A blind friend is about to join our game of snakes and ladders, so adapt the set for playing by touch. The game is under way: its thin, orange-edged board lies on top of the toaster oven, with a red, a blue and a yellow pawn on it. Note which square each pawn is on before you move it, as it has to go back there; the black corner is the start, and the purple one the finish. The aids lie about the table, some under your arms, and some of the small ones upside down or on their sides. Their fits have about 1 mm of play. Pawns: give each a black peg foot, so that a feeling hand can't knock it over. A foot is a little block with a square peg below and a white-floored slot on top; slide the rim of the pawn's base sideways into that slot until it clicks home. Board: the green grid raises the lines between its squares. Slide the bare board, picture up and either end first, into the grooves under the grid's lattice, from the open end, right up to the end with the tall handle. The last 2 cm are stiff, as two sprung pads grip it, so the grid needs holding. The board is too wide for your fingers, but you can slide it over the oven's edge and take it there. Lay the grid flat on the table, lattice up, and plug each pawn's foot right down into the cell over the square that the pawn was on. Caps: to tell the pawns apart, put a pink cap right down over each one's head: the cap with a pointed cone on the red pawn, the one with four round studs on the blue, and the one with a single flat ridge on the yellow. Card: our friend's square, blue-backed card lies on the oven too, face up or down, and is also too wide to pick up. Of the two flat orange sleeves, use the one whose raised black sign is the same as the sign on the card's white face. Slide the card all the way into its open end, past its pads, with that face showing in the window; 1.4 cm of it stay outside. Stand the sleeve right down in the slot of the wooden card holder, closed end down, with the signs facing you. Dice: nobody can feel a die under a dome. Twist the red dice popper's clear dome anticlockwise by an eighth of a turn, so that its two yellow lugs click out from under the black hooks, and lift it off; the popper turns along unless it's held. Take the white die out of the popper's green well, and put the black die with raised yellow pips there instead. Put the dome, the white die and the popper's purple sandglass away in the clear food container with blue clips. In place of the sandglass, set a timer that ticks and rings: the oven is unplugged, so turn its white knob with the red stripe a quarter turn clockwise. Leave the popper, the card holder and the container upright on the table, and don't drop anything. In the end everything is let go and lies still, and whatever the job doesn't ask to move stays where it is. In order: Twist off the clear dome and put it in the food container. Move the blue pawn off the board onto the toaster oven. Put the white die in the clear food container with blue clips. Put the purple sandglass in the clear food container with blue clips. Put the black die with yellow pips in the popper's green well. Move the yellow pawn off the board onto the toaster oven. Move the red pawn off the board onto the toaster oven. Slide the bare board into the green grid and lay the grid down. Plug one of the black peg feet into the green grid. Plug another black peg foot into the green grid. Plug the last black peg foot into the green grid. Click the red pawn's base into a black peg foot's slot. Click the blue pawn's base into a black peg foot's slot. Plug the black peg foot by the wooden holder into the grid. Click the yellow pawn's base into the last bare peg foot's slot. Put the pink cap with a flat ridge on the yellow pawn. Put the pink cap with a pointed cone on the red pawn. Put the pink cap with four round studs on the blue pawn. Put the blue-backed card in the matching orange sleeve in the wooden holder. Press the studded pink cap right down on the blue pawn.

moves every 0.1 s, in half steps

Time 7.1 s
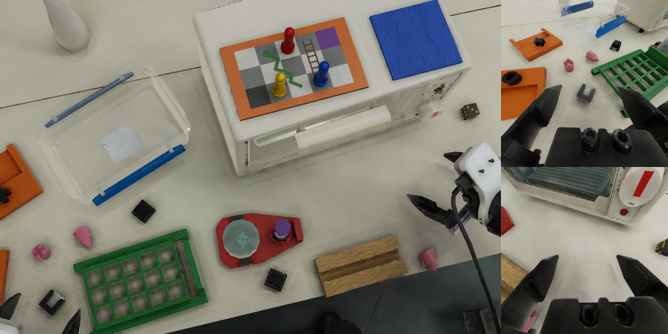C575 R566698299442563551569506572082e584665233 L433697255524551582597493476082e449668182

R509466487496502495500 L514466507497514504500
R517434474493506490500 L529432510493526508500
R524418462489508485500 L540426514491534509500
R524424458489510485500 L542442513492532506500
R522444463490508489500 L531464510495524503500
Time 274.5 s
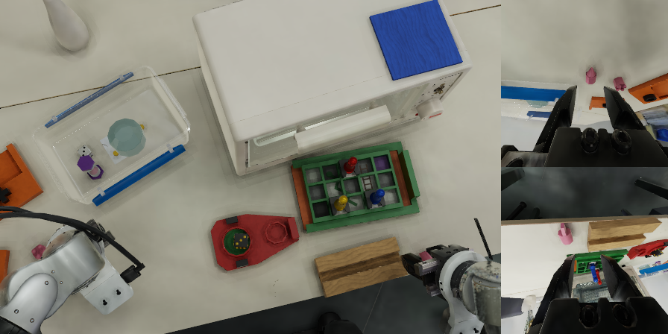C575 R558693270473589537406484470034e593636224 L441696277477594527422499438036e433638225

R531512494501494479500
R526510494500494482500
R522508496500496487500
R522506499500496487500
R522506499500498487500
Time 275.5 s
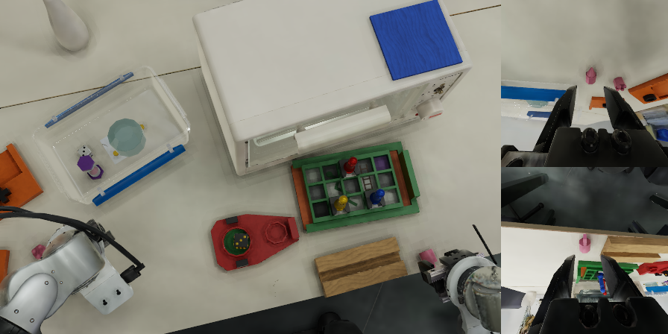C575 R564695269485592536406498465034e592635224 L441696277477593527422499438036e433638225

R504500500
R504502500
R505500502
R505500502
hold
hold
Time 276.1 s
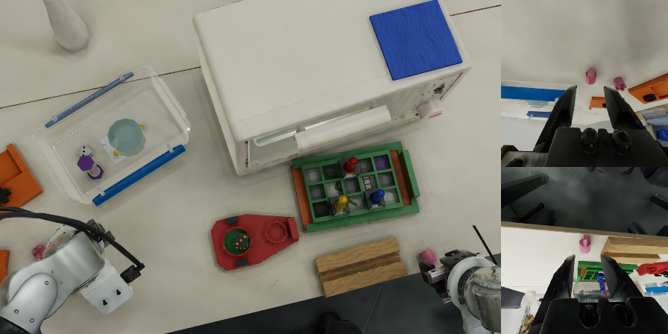C575 R565695269486592536406499465034e592635224 L441696277477593527422499438036e433639225

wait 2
R501512502 L497516504502496499500
R501520502500498500500 L494528507502494499500
R501526502 L493532508503492501500
R502524499500496500500 L493528508501494502500
R502516499 L495516504
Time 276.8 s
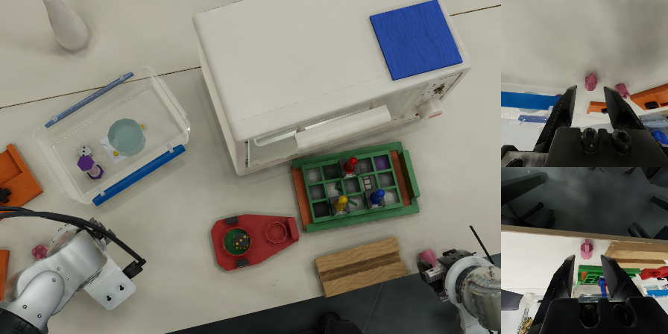C575 R565699269485592536407499464034e592635225 L440701278476593527425500434036e434641226

R500514500 L495514504
R497512504 L495514504
R497514504 L495518504
R499514503 L495520504
R499516503 L495520504
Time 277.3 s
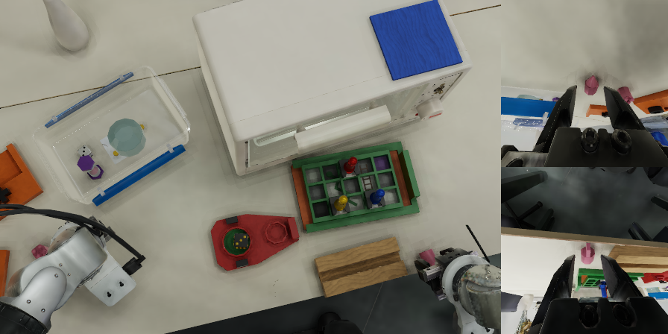C575 R565701270485592536407499463034e592635227 L439704279476593527425500434036e434642227

R498512501 L497514504
R499508498 L498508501
R499504498 L501504497
R500500500499498498465 L504504498500502500463
R500500500499498498465 L502502499500502500463
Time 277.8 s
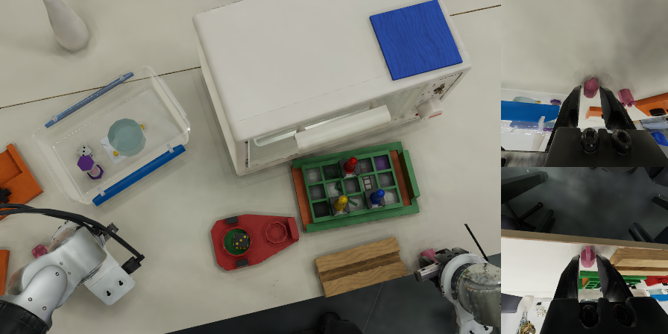C575 R565703270485592536407499464020e592635228 L438705279476593527425500433021e434643228

R499500498500500500479 L500502500500500500477
R499500498500500500482 L502502499500500500482
R497500499500500500482 L502502499500502500482
R497500499500500500482 L502502499500502500482
hold
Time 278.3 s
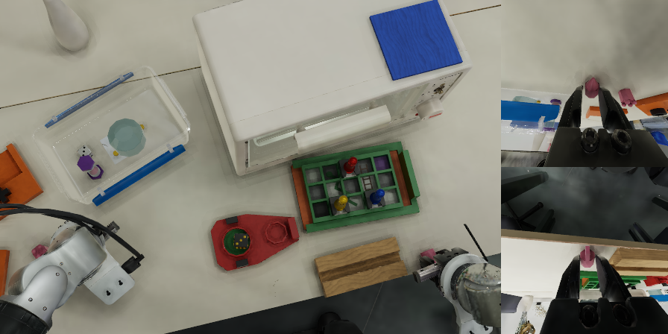C575 R565703270485592536407499464018e592635228 L438705279475593527425500434018e434643228

hold
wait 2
R500484504 L501484497
R498468510 L501468497
R496458520500506504490 L511440499499496494490
R495456527502512510490 L521422501500494487490
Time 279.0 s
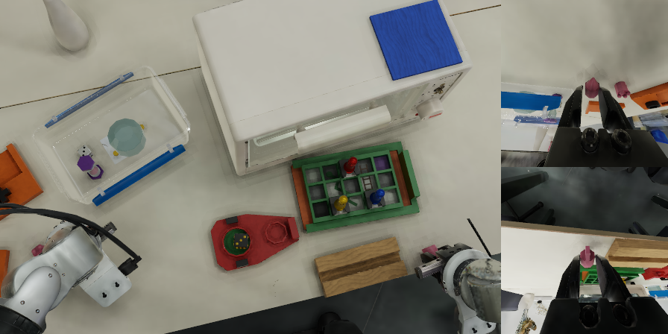C575 R564698272485592536406498465018e592634228 L438699278476593526425500434018e434640227

R498464523502516510490 L524428500501494484490
R504472527502526514490 L538438500501490473490
R507478528503534521490 L549442501500484462490
R508482531503540525490 L560446505501480455490
R509482533503542525490 L562452504500478453490
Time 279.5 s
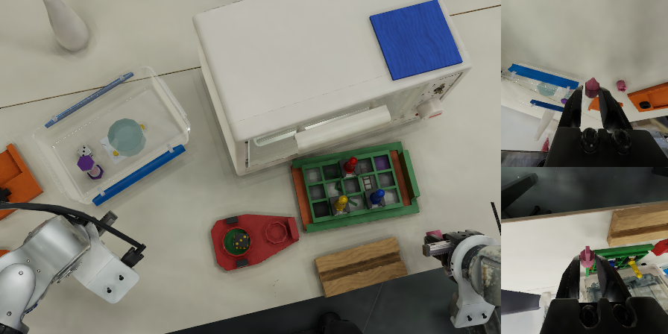C575 R565693277481590540402486485018e592635227 L447688278494597524433514427018e433636225

R511484532503542525490 L563460508501476455490
R514486529501542526490 L562462509499474456490
R515490528499542527490 L562466509499474456490
R515490528499542525490 L564468509499474456490
R516492525499544525490 L567470510499474456490
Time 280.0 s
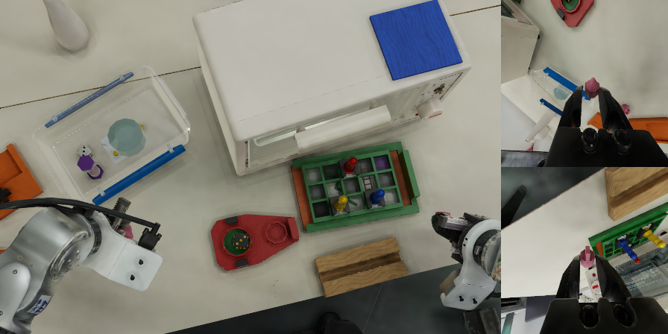C575 R567691282479586546406470514018e592636227 L459682278520595524454530416018e434636225

R517490523498542528490 L567472510497472457490
R517492523498542528490 L569474510497472457490
R517492523496542529490 L567476510498470459490
R517494521496542529490 L569476510496470460490e502518508
R520494519494542529490 L569478510496470460490e503522512
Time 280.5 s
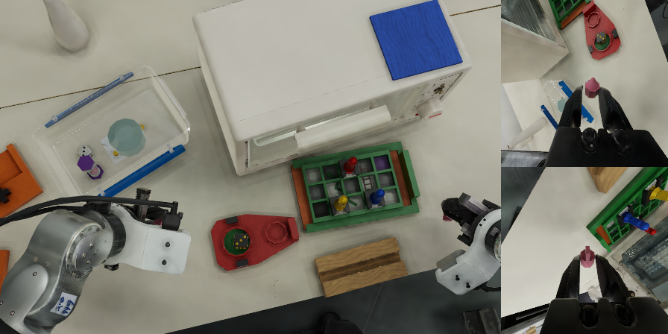C575 R570690286477584549421454541018e592637227 L474680279541587527483537409018e434637227

R519494517494540529490 L570474511498468459490
R517496516492540530490 L567472515500468462490
R516496515492538530490 L568476512497468461490
R515498513490538531490 L567480510495468462490
R515498513490538531490 L567482510496466464490
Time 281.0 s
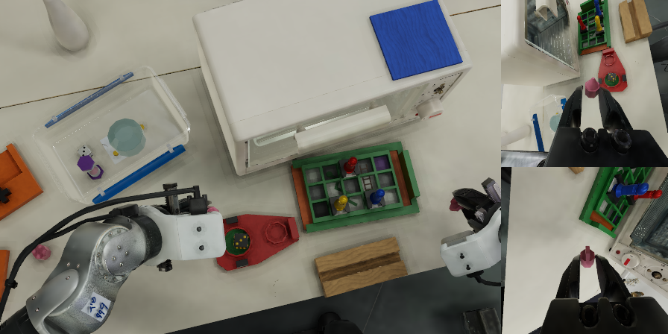C575 R573690289474582551447444563018e592638227 L489676282557573538515536408018e436642231

R514498511489536534490 L568482512496466464490
R511498510489536534490 L568484512497466466490
R511498510489534534490 L566484513497466466490
R509498509488534535490 L566486513498466468490
R509498509488532536490 L566486513496464469490e555566542
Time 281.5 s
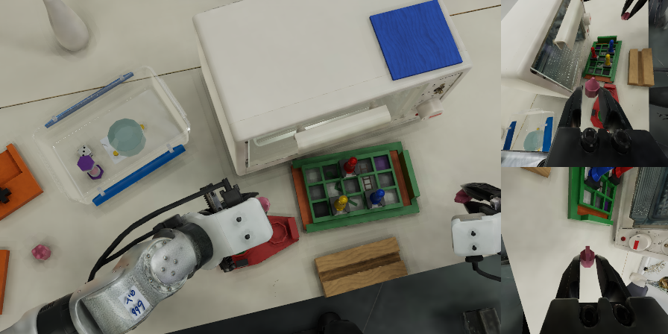C575 R575691291467580551478442578018e592641228 L506674285563558551545526415018e443652239

R505500506488532536490e499524498 L567488515497464470490e568572541
R503500507488532536490 L564488518500464471490
R501498506487530537490 L558494524501460473490
R502496508487528537490 L560498525499460474490
R499494507487526539490 L562504528500460476490
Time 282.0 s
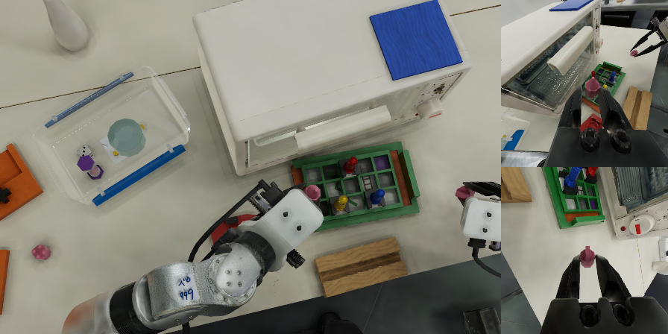C575 R576691292457575551511449585018e592646228 L522673289558545568571512431018e460667245

R497494508488526541490 L566508531501460478490
R495492509488524541490 L563518539502460481490
R495492509489522538490 L559524550503460483490
R499492507493516528490 L539520541504470489490
R498492505495512522490 L528524540504480494490
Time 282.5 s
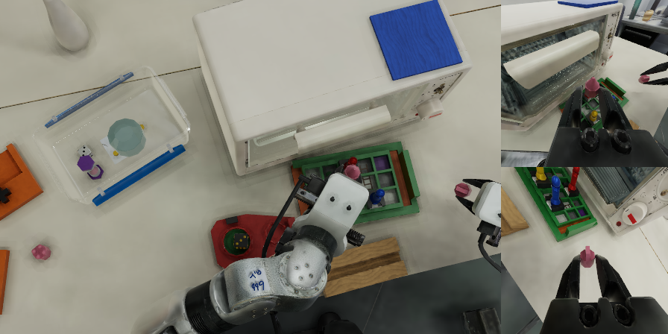C575 R575691293447567552536462586018e591650228 L534678297543539581588501453018e476673245

R496490506496510520490 L521528539503486496490
R497490508496508520490 L525528539503490496490
R497490508497508517490 L524522533503494496490
R499492507498508514490 L519514526504496498490
R500492504501506511490 L517504518
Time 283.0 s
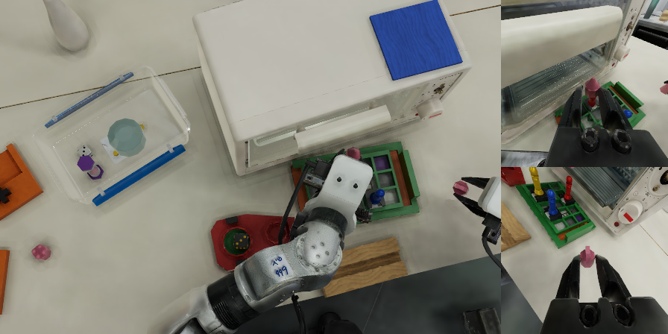C575 R574691293442563552544471585018e591652228 L536685305536540585592500461018e481673244

R496488506499510521490 L515496508
R492484511496512533490 L513490500505504497490
R489478514493516541490 L514486498505504497490
R492478515494516543490 L514486496505504497490
R495484509494510529490 L514488496
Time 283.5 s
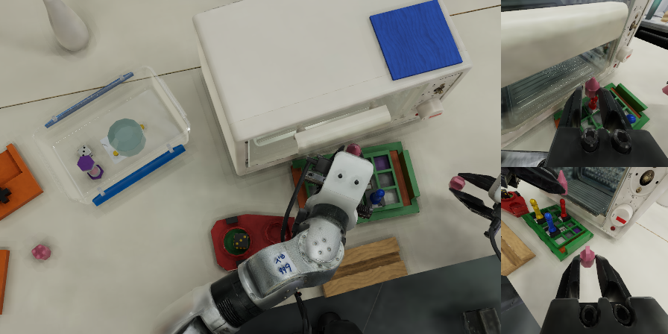C575 R572689295434551555557487581018e590655229 L536686306535539585592500462018e481673245

R496482511497510530490 L514488496
R496480511495510531490 L509490496
R498482510498510529490 L507490497
R502486508500506518490 L505494497
R503488505503502507490
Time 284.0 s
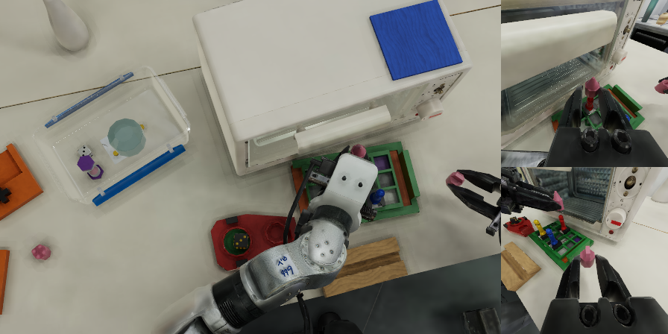C575 R572688295428541557562500578018e589658230 L537685305537537585592500460018e482673245

R503488505
R501490506
R501490506
R503490505
R502494504
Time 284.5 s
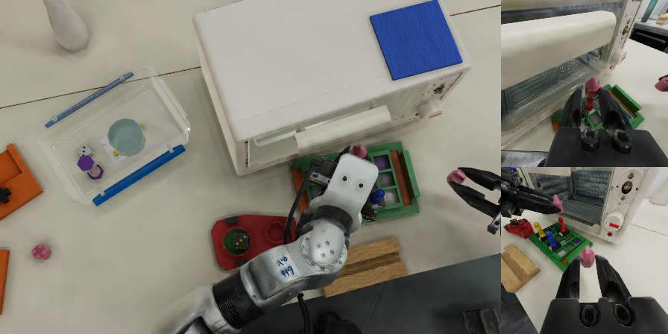C575 R572687296428540557562500578018e589658230 L538685305537537585592500460018e482673245

R501496502
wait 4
L497502499
L496504497
L496508497
L496510497
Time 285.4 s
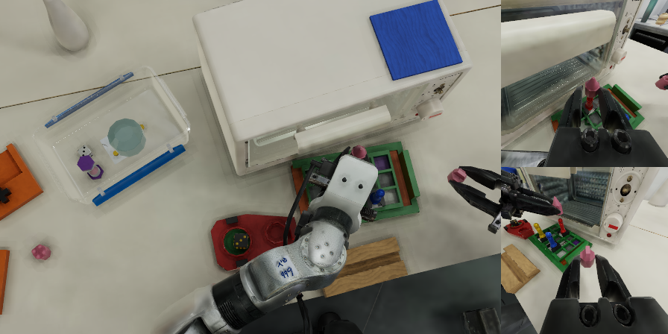C575 R572686296428539557562499578018e589658230 L538685305537537585592500460018e482673244

L497512499
L496514500
L496518500
L496518500
L496520500
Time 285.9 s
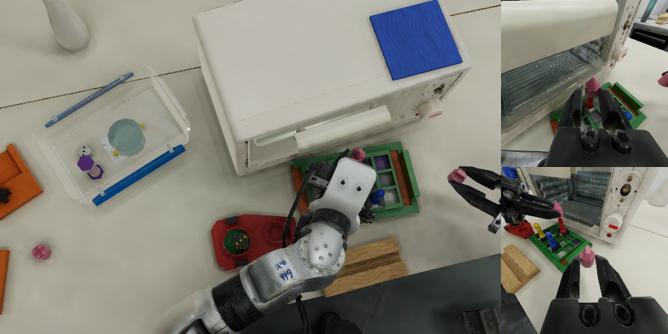C575 R572686296428539557562499578018e589658230 L538687305537536585592500460018e481674244

L496522500
L496520500
L498520501
L498520501
L497520499
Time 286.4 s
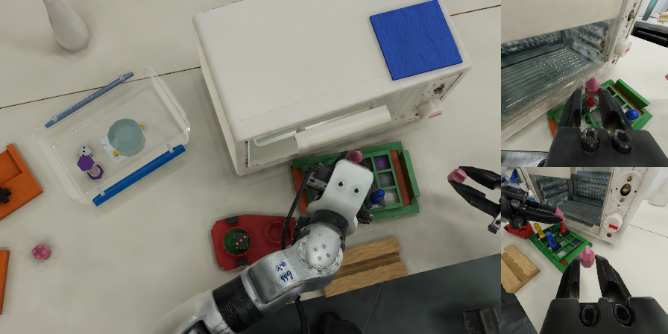C575 R572686296428539557562499578018e589658230 L537690305537537585592500460018e481675243

L497518499
L499516498
L497512499
L497510499
L499508498
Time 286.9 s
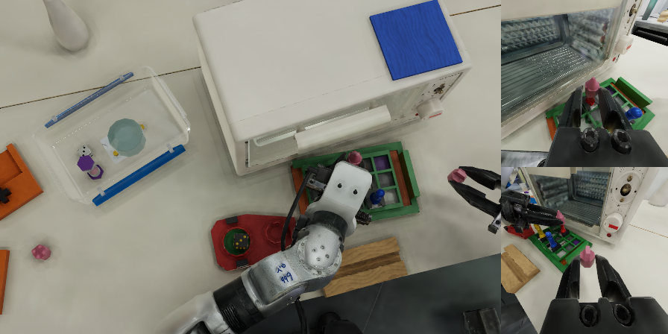C575 R572686296428539557562499578018e589658230 L537691305537536585592500460018e481675242

L497508499
L497508499
L498508496
L496508497
L497506499
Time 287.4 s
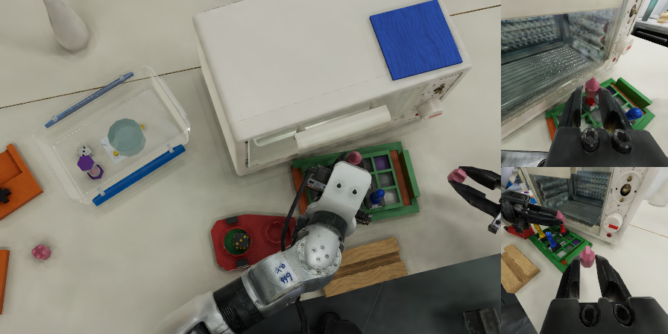C575 R572686296428539557562499578018e589658230 L537691305537536586592499460018e481675242

L499506498
L499506498
L499506498
L500500500500500500490
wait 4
L500498500
L500498500500500500516
L500498500500500500516
L500498500500500500514
L504490503
L504490503
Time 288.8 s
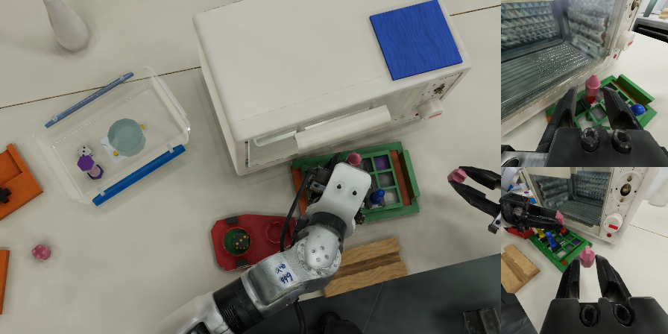C575 R572686296428539557562499578018e589658230 L537693304537538585592500460033e481675242

L504490503
L503492501
L495476485
L488460470
L470458455495498498500
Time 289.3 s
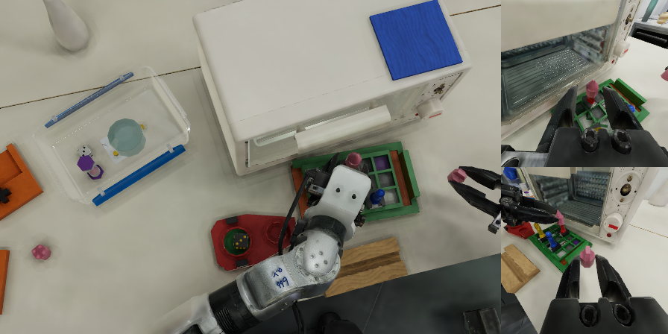C575 R572686296428539557562499578018e589658230 L535688302536536586592500461033e479676242

L451466448487496500500
L453476456487496500500
L447488463487498500500
L436502468485496501500
L426506469485494501500
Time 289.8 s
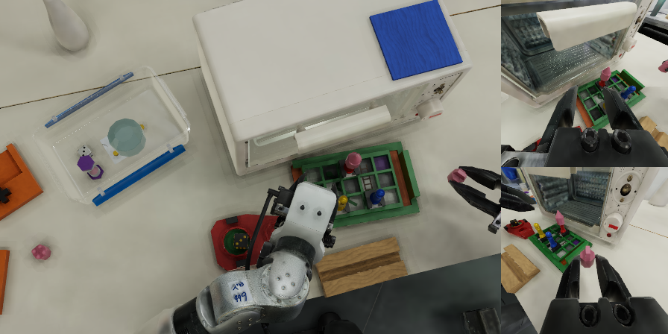C575 R572686296428539557562499578018e589658230 L523684294532544584594497466033e471678238

L426504469485496501500
L424508470487496502500
L425508471487496502500
L425510471487496502500
L424510474487496502500e457502465
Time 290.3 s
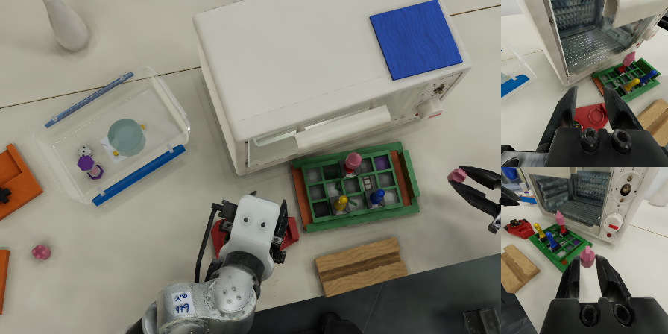C575 R572686296428539557562499578018e589658230 L506686289528552581595496470033e461679232

L424510474487496502500e458500462
L424510474487496502500
L421510473488496503500
L423512472489496501500
L424510474489496501500
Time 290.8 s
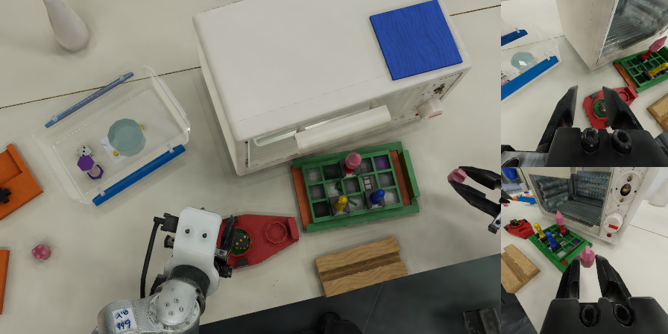C575 R572686296428539557562499578018e589658230 L488688283523558578597495475033e451677223

L422510475491496500500
L422508475492496502500
L420508476492494502505
L415506480493494503505
L414508481494494505500
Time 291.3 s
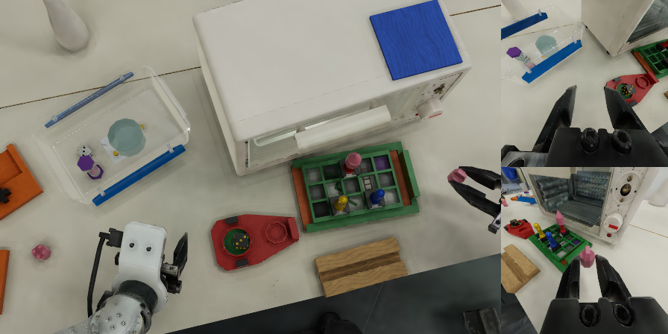C575 R572686296428539557562499578018e589658230 L473690278521563574597494477037e442671212

L409510481494492505500
L407510480494490507500
L407508482494490507500
L406506483496490506500
L404506484496490506500
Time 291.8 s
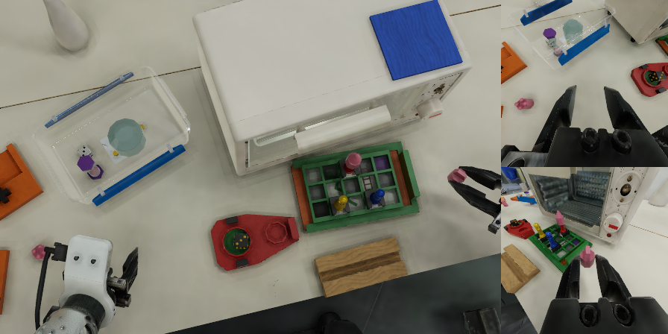C575 R572686296428539557562499578018e589658230 L456692273517568572598495482038e438665201

L404506484496490506500
L404504484499490507500
L405506481499490507500
L410506483499492507500
L430502489499494507500
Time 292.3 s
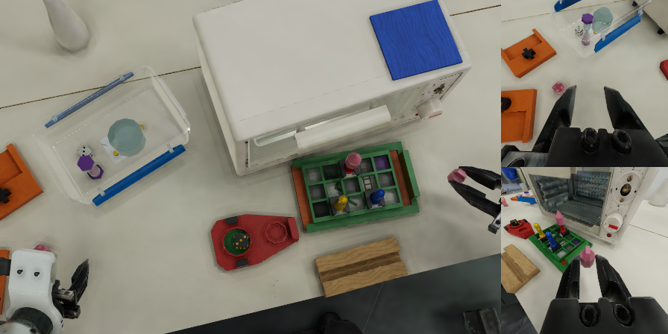C575 R572686296428539557562499578018e589658230 L439694269513569571599496487038e437660195

L439506493498494505500
L446508494498494505500
L448512493496492506500
L457510494496494506500
L463510493495494504500
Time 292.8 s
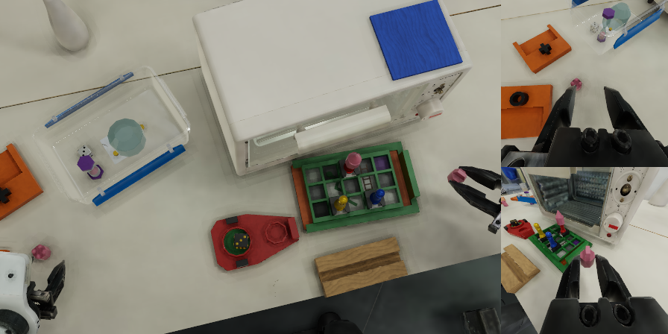C575 R572686296428539557562499578018e589658230 L431696269510569572599497490038e437659195

L466506494498496505500
L468506493498496505500
L469504495498496505500
L470506492495496504500
L472504493495496504500
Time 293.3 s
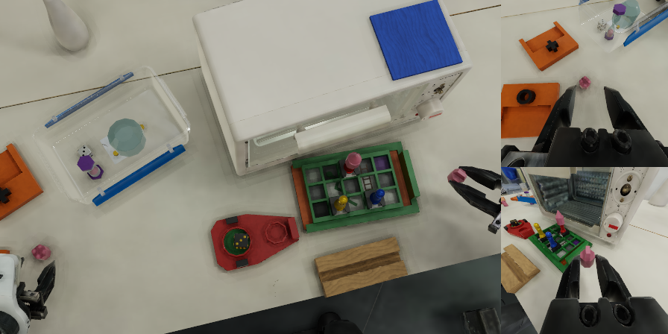C575 R572686296428539557562499578018e589658230 L428697269509569572600497491038e437658195

L477502493497498504500
L482500495
L484498494
L487498495498498505500
L487498495498498505500
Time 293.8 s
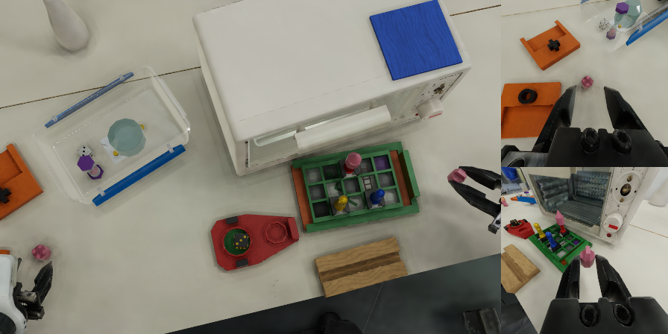C575 R572686296428539557562499578018e589658230 L427698268509569572600497491038e436658195

L486498493496498506500
L488498494
L492500497
L496502497
hold
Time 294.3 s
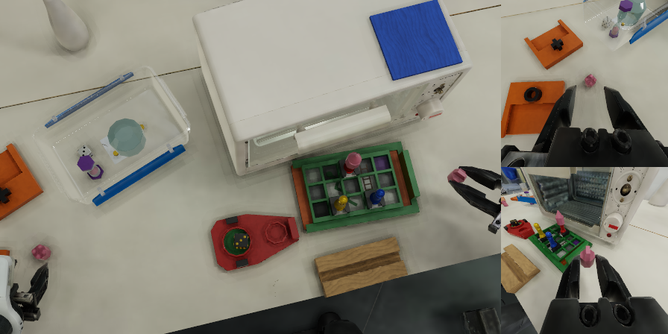C575 R572686296428539557562499578018e589658230 L425698268507570571600499492038e436658195

hold
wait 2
L502512510502494499500
L503522516502488499500
L505530520501486497500
L503530512497488499500
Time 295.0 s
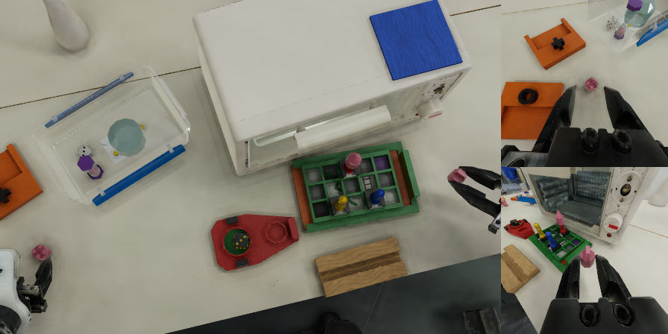C575 R572686296428539557562499578018e589658230 L426700271502569572600499498038e437661197

L503522507497492499500
L503516507
L502514510
L501516511
L501518511
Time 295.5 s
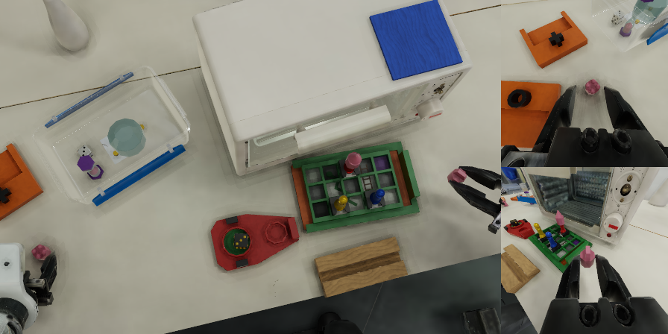C575 R572686296428539557562499578018e589658230 L425704272500570571600499501038e437663199

L503516512
L504512509
L505508506
L504504505
L504502505501500497462
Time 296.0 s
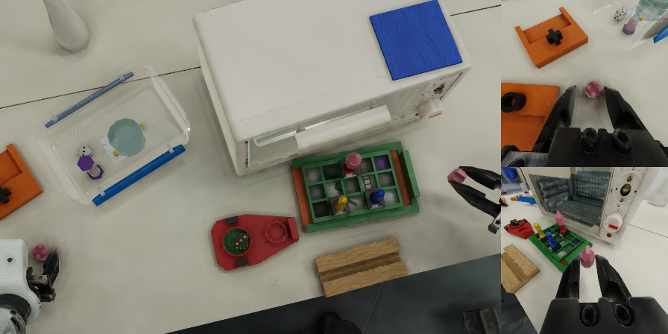C575 R572686296428539557562499578018e589658230 L425705273500570571600499501031e438664200

L504500503501500497462
L504500503502500499476
L504500503502500499481
L504500503502500499481
L503500501500500500481
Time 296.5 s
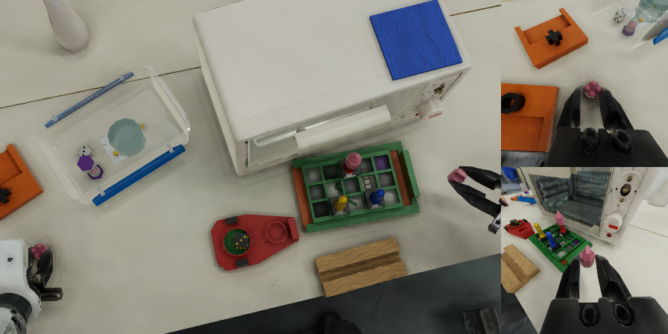C575 R572686296428539557562499578018e589658230 L426705274500570572600499501019e438664200

hold
hold
hold
hold
L500484500
L500468500
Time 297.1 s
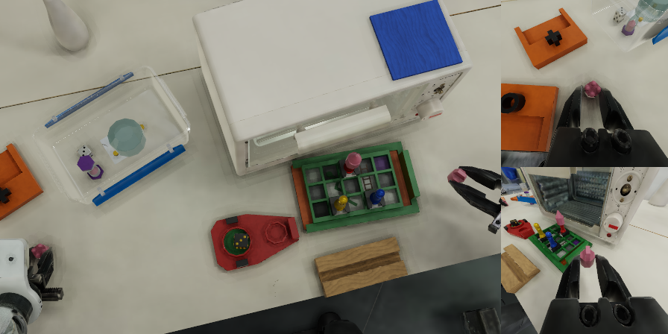C575 R572686296428539557562499578018e589658230 L426704274500570571600499501019e438664200

L525448497502506499490
L548438493503512496490
L572448497503520496490
L580462504505522497490
L580476506504522498490
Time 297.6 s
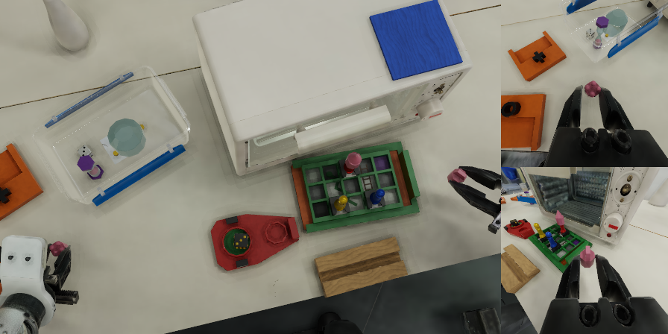C575 R572686296428539557562499578018e589658230 L437695274508569572599498490019e437661199

L582480510504520500490
L585486511502520499490
L586492508502520499490
L585494506500520500490
L587496506500520500490
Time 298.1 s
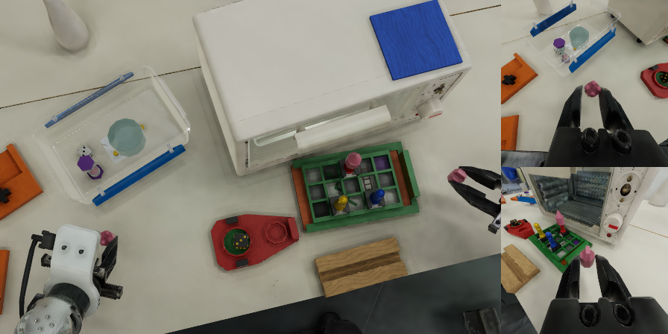C575 R572686296428539557562499578018e589658230 L455690277518566573597501475019e437664204

L585496506499520498490
L586500504497520499490
L586500504496520500490
L586502504496520500490
L585502502496520500490
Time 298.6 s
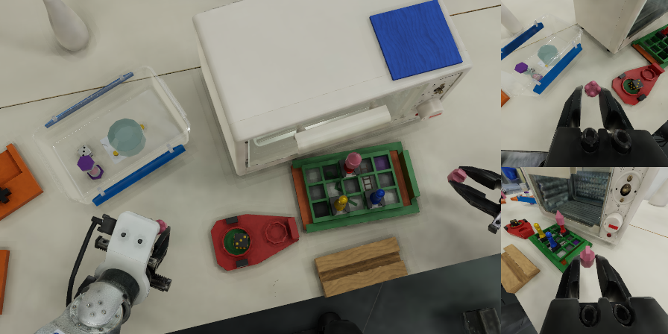C575 R572686296428539557562499578018e589658230 L473688280528565571593502462019e440667216

L587502501496520500490
L585502502495518503490
L585502502494518501490e518494562
L585504502492518502490e520488561
L583502503494518501490
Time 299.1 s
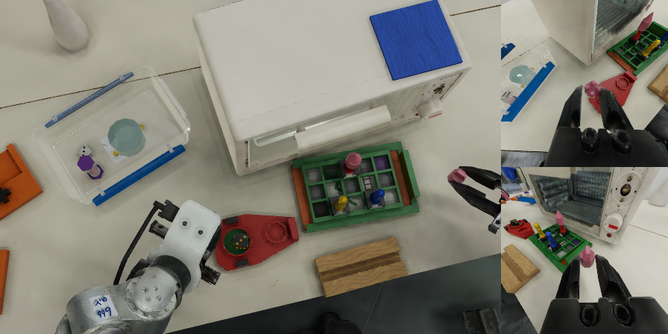C575 R572686296428539557562499578018e589658230 L490686282536565567587504450019e445668229

L588502503493516499490
L584500505494516501490
L581500504494514501490
L581498504494514501490
L582498505492514502490e549482552
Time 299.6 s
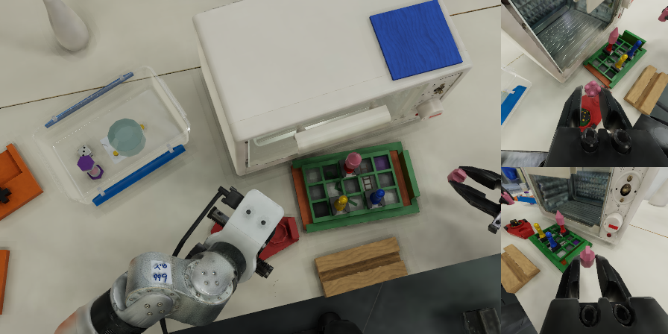C575 R572686296428539557562499578018e589658230 L508684284543566562580503440019e455667242

L580496506494514501490e552480549
L579498507495512503490
L583496507494510501490
L578494512495508503490
L578496514495506503490
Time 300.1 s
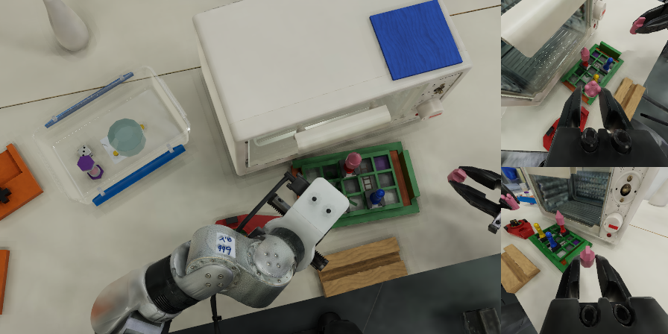C575 R572686296428539557562499578018e589658230 L526682286548568555574501433019e468663251

L574496516496506502490
L569496516
L548498513e548490508
L540502514498500501490e542492505
L535502519
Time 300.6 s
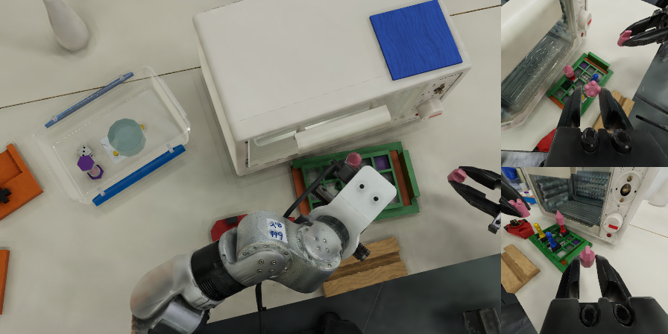C575 R572686296428539557562499578018e589658230 L538682288550570552573499431019e478660254

L532504520
L528504518
L525502510
L522500509
L521500508
